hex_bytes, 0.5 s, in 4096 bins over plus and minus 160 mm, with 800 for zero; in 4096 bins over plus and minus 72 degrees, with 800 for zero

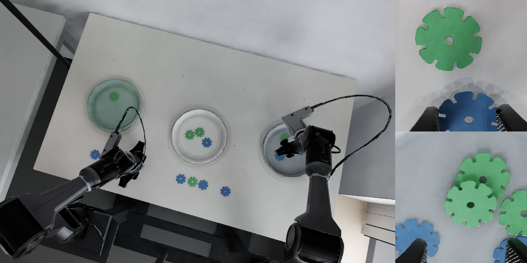R 286 935 103, -2 100 -1, 91 2 40, 43. L -203 960 47, 2 100 1, 40 -2 92, 32. Camera 986, -1 99 16, 100 1 0

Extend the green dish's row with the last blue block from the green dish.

7FE7F680B8008008008B68057FD7FA7FE7FE801BA8
